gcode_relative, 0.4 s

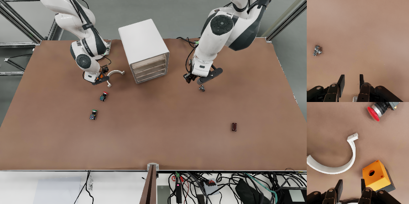R 295 -394 130, -38 -17 -91, 42 -91 0, 38. L 466 241 315, -1 0 -100, 47 -88 0, 32. Camera 829 30 938, -34 -2 -94, 0 100 -2

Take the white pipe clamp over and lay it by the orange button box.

M2
